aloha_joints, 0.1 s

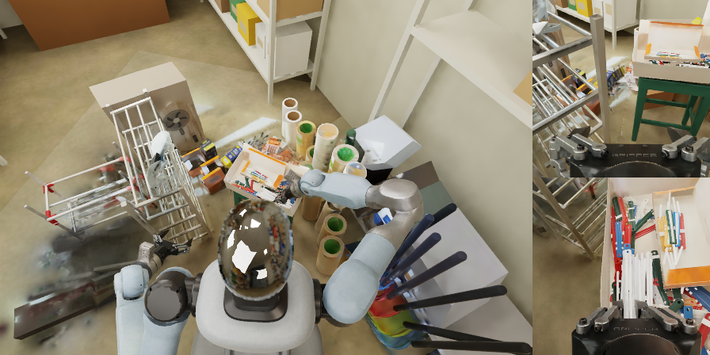R joints 31 53 -92 88 80 -26 -11, 532 -45 475, 20 46 -86, 88 -47 -4, 17. L joints 108 -79 -72 -137 -16 34 42, 299 322 580, 79 -23 -57, -28 -96 1, 104. Camera -172 -21 1708, 56 2 -83, 5 -100 1
[1.885, -1.387, -1.265, -2.385, -0.272, 0.591, 0.738, 1.00, 0.547, 0.928, -1.599, 1.536, 1.405, -0.461, -0.186, 0.16]

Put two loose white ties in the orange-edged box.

[1.885, -1.387, -1.265, -2.385, -0.272, 0.591, 0.738, 1.00, 0.525, 0.941, -1.604, 1.514, 1.398, -0.447, -0.183, 0.13]
